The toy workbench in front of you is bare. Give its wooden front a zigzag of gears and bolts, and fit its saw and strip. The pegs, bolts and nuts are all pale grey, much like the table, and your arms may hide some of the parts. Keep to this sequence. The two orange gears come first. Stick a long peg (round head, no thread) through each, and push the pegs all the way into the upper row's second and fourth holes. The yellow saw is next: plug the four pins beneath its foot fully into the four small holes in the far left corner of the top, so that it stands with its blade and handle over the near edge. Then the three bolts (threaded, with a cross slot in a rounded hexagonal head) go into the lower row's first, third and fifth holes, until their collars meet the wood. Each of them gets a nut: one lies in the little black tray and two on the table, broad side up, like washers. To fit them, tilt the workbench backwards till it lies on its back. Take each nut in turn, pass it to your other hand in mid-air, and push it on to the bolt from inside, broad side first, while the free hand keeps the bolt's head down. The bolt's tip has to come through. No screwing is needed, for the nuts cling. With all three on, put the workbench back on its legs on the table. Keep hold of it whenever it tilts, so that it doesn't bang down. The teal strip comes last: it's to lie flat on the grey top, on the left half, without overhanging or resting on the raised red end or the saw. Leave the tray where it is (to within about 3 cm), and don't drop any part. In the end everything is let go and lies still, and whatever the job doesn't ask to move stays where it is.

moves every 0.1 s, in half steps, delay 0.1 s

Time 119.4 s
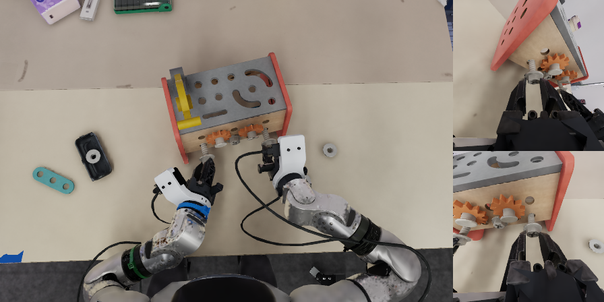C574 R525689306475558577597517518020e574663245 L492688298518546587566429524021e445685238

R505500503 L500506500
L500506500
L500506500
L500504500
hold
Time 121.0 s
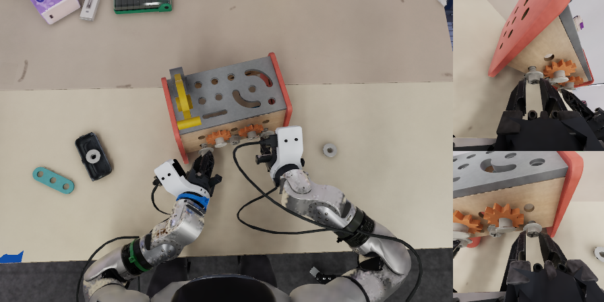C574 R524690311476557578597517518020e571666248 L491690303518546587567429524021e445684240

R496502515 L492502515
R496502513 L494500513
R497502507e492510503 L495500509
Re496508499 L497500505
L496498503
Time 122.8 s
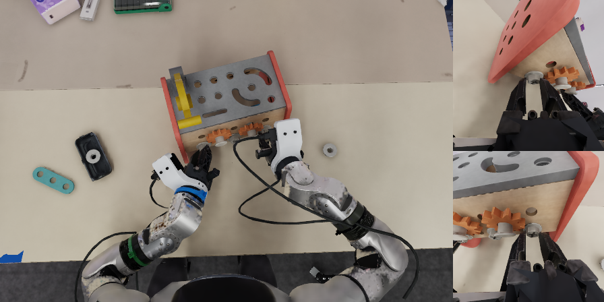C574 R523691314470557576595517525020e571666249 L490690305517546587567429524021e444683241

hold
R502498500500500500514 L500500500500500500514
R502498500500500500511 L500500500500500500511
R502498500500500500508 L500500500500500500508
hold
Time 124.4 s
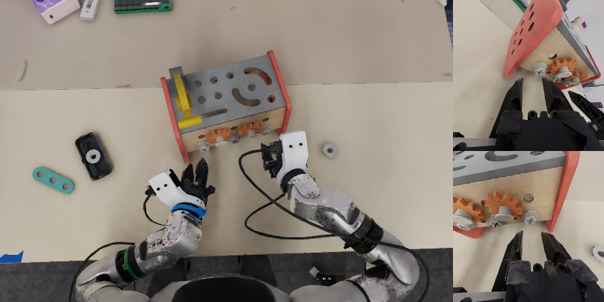C574 R526691307470557577595517525030e574665243 L486689297508546589577441524031e442683238

R525516506528500496500 L460506490507496541500
R524520512528500496500 L472514492507494541500e503508481
R524526512526500496500 L479522493507494543500e515516477
R524530510523500494500 L489534496509492543500
R524530510525500494500 L496538499509494545500
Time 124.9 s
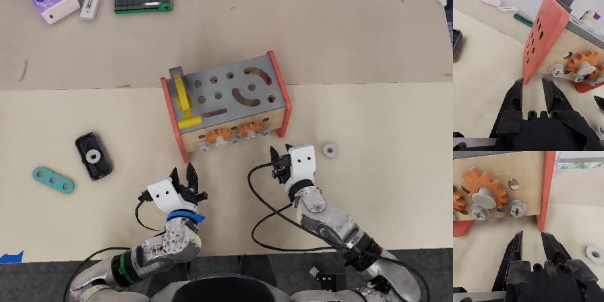C574 R532697308473542586596509526030e574668235 L478692296489540591592469525031e441683235

R519528505521500495500 L507540495506496539500
R514524502515500495500 L511536492505496534500e539522476
R508518501512500496500 L511530494504498526500e540522469
R506516499508498499500 L508524497503498522500
R503514495 L504512501505500515500
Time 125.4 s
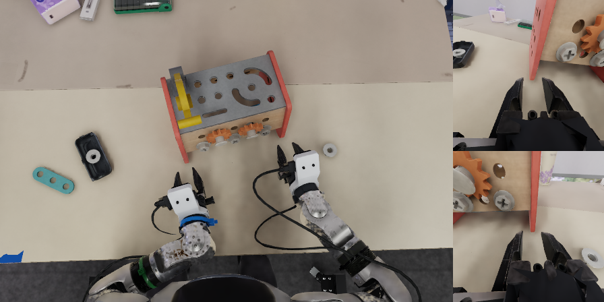C574 R536701310474533591596503526030e573672232 L479699295478534591595488527031e447687231

R501514496504500499500 L508512497504500512500
R499514496 L511514494502500510500e525510478
R501514496504500499500 L513516494502500512500e530512475
R501514494504498497500 L510514496502500514500
R499514494 L506510499504500512500
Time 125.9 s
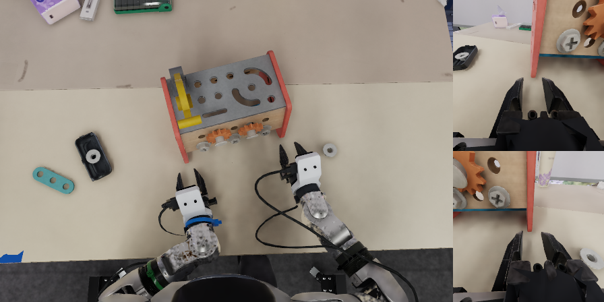C574 R538702311475529592597501526030e572673231 L480702295473529592596498529031e451689229

R497512492 L510506496
R497510492 L511504494
R495508493 L509502494
R495508493 L509500494
R495508493 L509500494
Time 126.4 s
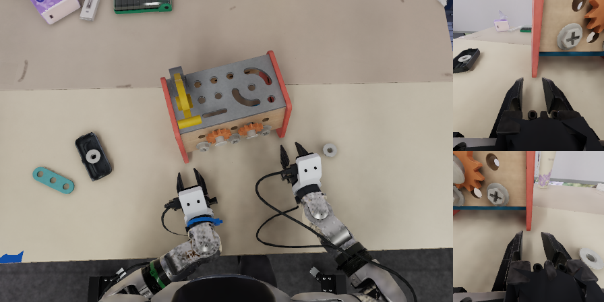C574 R538703311475528593596500526030e571674231 L480703295472528592596500529031e452689229

R495508493 L509500494
R495506495 L507500495
R497504496 L504500497
hold
hold
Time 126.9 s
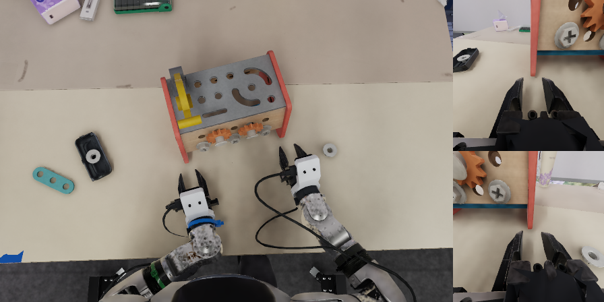C574 R537704310474529592596500527030e571674231 L481703295473528592596500528031e452689229

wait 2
R494504513 L498504512
R492506526 L496508525
R492506524 L494510525
R497510519 L492512524
R495510519 L491510522e508502501
R495508521 L491510522e508502501
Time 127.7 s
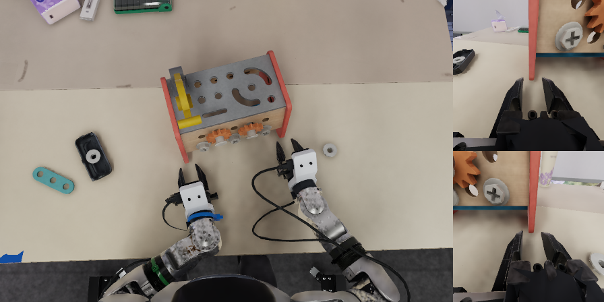C574 R536705314474528592596501527030e569676234 L481704299474527593596499528031e453689230

R498504512 L492508515
R498504511 L490506514
R496502515 L492504515
R495504519 L493504517
R497504517502500500500 L493506519
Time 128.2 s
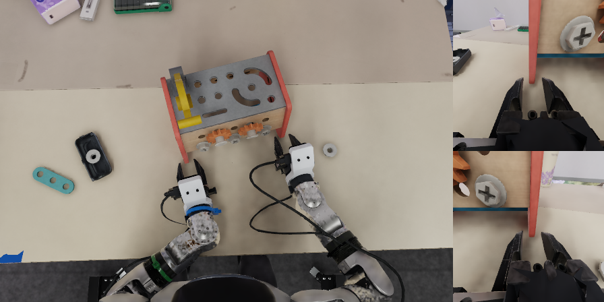C574 R535706317474529592596501527030e568677236 L479705302473528592596500528031e454689231

R496504513 L494506515
R499500508 L495506509
R499494506 L497504505
R499494504 L497502505
R499494504 L497502505
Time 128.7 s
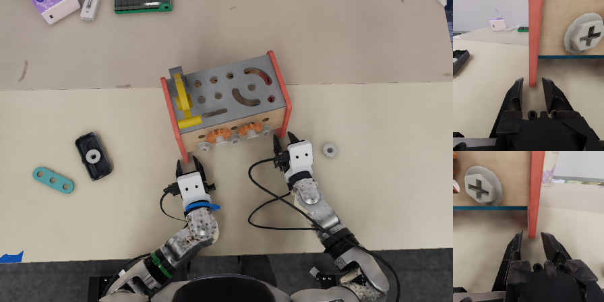C574 R535707319474529592596501527030e566678237 L479706303473527592596500528031e454689232

R499494504 L498502502
R498496502 L498502502
hold
hold
hold
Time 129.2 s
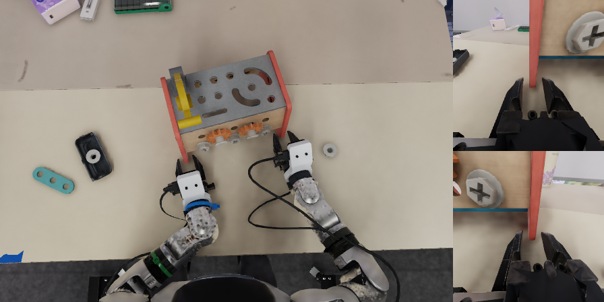C574 R534707319474528592596501527030e566678238 L479706304473528592596500528031e454689232

hold
R500498500500500500469 L500500500500500500469
R500498500500500500469 L500500500500500500469
R500498500500500500484 L500498500500500500484
R500500500500500500490 L500498500500502500490
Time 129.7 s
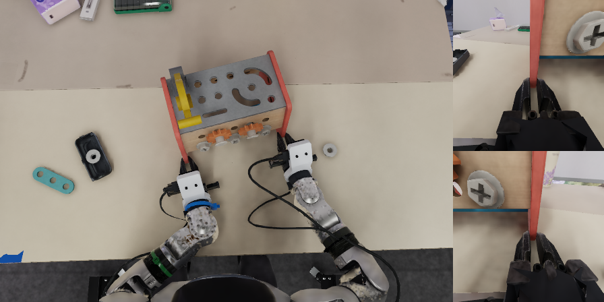C574 R534707319474528592596501527010e566678238 L479706304473528592596500528011e454689232

R500500500500500500490 L500500500500502500490
R500500500500500500490 L500500500500500500490
hold
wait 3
R500494498498500500490 L500494498498502500490
R499490494494502499490 L497488496494502501490
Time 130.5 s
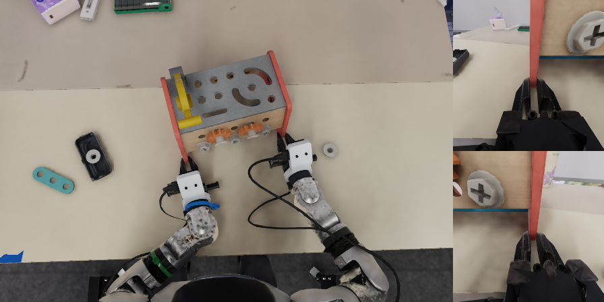C574 R534707319474528592596500527010e567677238 L479706304473528592596500528011e454689232

R496476488489504498490 L495476495489504498490
R495466485486506498490 L495466495485506496490
R493454479486508498490 L493452493485508496490
R490446477486508498490 L491444493487508496490
R491440479494508501490 L489438496495508497490
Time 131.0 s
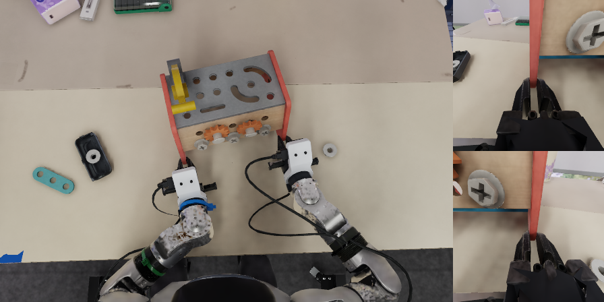C574 R534702315479539589597500523011e570673238 L478702302478539589597501524011e451688233

R489436482501508504490 L489434498502508498490e495498507
R489434482509508505490 L490432500508508499490e498498502
R491436479511510504490 L489434498512508500490
R491440479515508506490 L489438496516508501490
R489440480517508505490 L489440496518510501490
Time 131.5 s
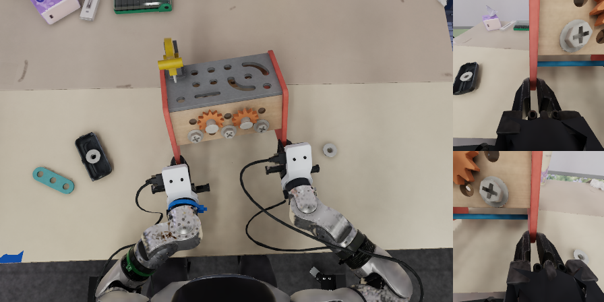C574 R533692310485540590599499517011e573670237 L475691301483540590598501518011e449687234

R491444479517508505490 L491442495520510499490
R491444479519508505490 L491444495520510499490e483494495
R493448479519508505490 L491448495520508499490e485494492
R491448479521508505490 L489448496520508501490
R488450478521508505490 L489448496520508501490
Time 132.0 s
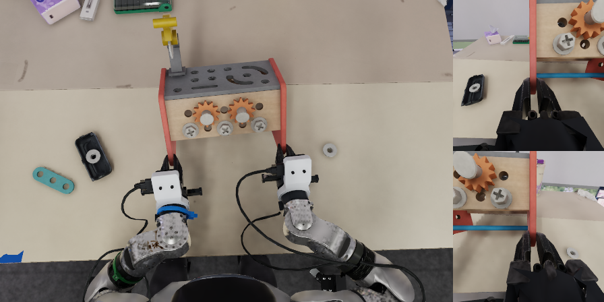C574 R531681304491529595600499510010e573671235 L473681299490529595599501510011e444685232

R490454477521510503490 L489452496520508501490
R490458475519510503490 L491458493520508499490
R490462475519508503490 L491460493520508499490
R490466477519506503490 L491462493518508499490
R491470481519506503490 L495462493518508497490
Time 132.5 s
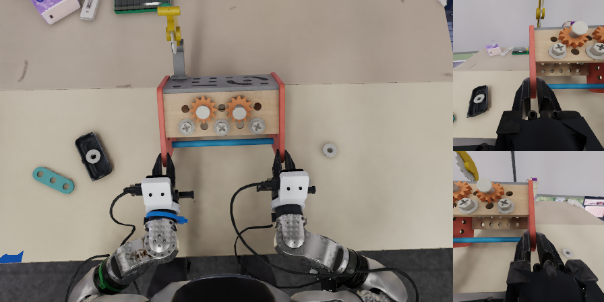C574 R529675299497519598600500503010e572673234 L471675298495519598600502504011e438682231

R494476487514504502490 L497468494515506494490
R494478489512504500490 L499472496513504494490
R496480490508502501490 L500474498512502496490
R497482492507500503490 L500476498510502500490
R495486493505498505490 L500480498508500501490
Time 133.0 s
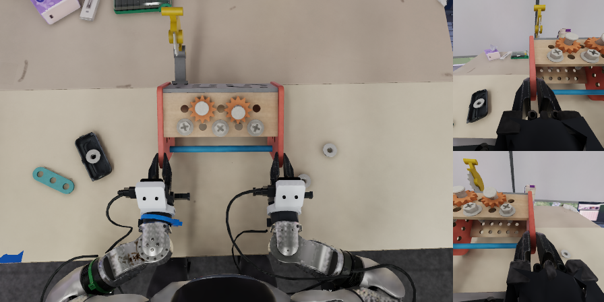C574 R528673298500514599600498500011e571673235 L470673298499515599600500501011e431677231

R495486495505498505490 L500480498508500501490
R495486495505498505490 L500480498508500499490
R495486495505498505490 L500480498508500499490
R495486495505498503490 L500482498508500499490
R495488495 L502484498506500499490
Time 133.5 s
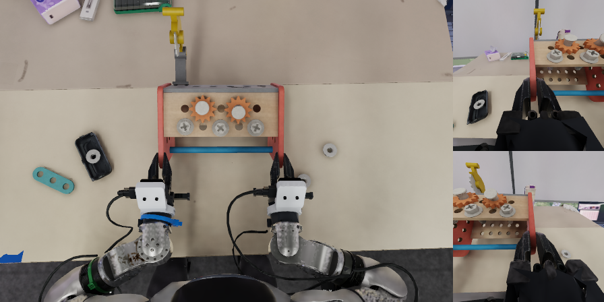C574 R528672298500513599600499500010e572672235 L470672298499514599600501501011e431676231

R495490495 L501486496
R495490495 L501486496
R495492495 L501488496
R495492495 L503490495
R495492495 L503490495
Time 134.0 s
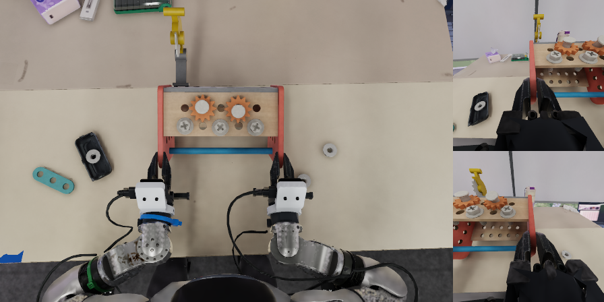C574 R528672297500512599600500500010e572672235 L470672298498512599600501501011e430676231

R495494495 L503490495
R495494495 L503492495
R495494495 L503492495
R495494495 L503492495
R495494495 L503492495
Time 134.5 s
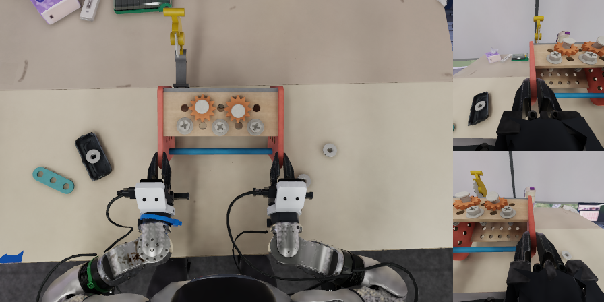C574 R528671297500512599600499501010e572672236 L470671298498512599600501502011e430675232

R495494495 L503492495
R495494497 L503492495
R495494497 L503492495
R495494497 L504492497
R498498502498500502490 L503498504
R501502508 L500502510500502498490
R501500520494500503490 L500502522494502499490
R501500530490500504490 L499502533490500500490
R503500544486502500490 L499504545484500501490
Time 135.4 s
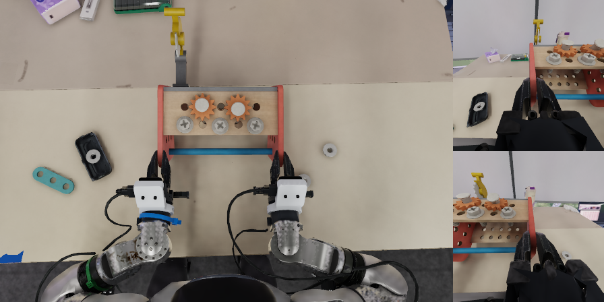C574 R528671299500513599600500500010e572672238 L470670299499513599600500501011e430675233

R502504552482502501490 L498510553480500499490
R506510560478502502490 L498522561473500498490
R507522568474502500490 L497542569466500501491
R523534581469510497490 L472570579455490509500
R539544593465518497490 L461580587451484510500e507476545
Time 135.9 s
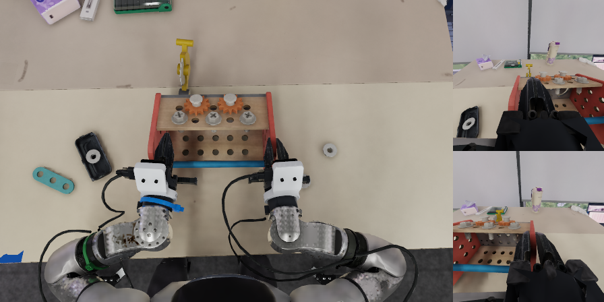C574 R523664304491519598600501509011e571668247 L475660306507513599600496494000e431671245

R500500500500500500490 L500500500500500500500
R500500500500500500490 L500500500500500500500
R504498510 L493510509
R507500531496506503490 L489530532485496506500
R518516534492510503490 L481550535479492507500
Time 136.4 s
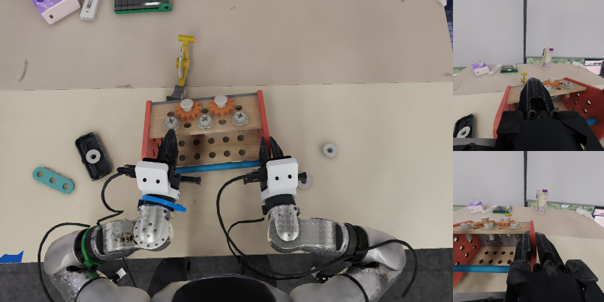C574 R521662302486518597599499514010e570666250 L478654303512506599599495489000e432669248

R520516533492510503490 L479550536479490507500
R518516534492510503490 L479550536479490505500
R518516534492510503490 L481550535479490505500
R520518533492512501490 L478548538481488505500
R526520534492514499490 L472544539483486505500
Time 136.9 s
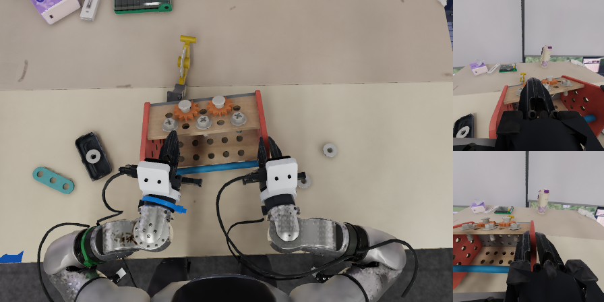C574 R519661302483518597599500517010e570666250 L479655303514509599599496486000e432669248

R530522536492518499490 L468538538485484505500
R531524531491518497490 L469532531486484504500
R528520524493516495490 L474526526490486504500
R523514517495512495490 L479520520492488501500
R516510512497508494490 L486512512496492501500
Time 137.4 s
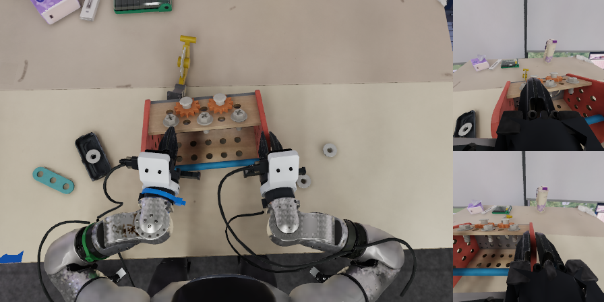C574 R521663306488521597599502512010e570667250 L476659307509515598600497491000e432669248

R511506506 L491504506
R509506505 L494500503
R506506501
R506506501
R504504499
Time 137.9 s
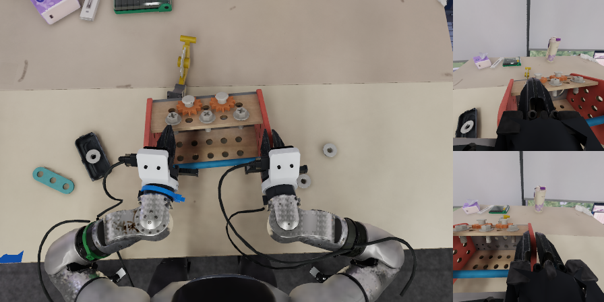C574 R522663307490520597599501510010e570667251 L476660307508516598600497493000e432670248

R502504500
R500504500
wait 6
R500502498 L502500500500500500530
R499502496502498502490 L502500500500500500530
R499504494506498501490 L502500500500502500521
R501504492511500502490
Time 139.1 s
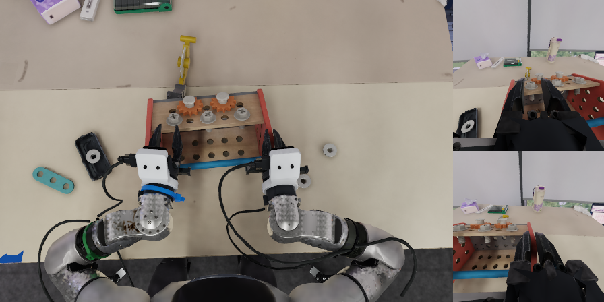C574 R523664306490520598600500510010e570667250 L475660308507516599600497494028e432670248

R498502490514500502490 L498500498500500502500
R498502490517498503490 L493500497502498502500
R498500488519498503490 L487500494506494501500
R496498488519498505490 L482498491512490502500
R494494487521496505490 L478494487517488503500
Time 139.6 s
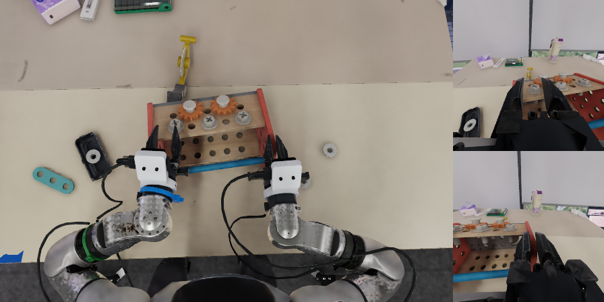C574 R524666304492512599600499508010e570670244 L473661307504514599600498496029e432670247

R492492487523496506490 L477494485519488503500
R492492491517496503491 L486494490512494502500
R492494491512496502491 L488494490512494502500
R492500491509496503492 L488494490512494500500
R494502489509496503500 L486498488512494502500
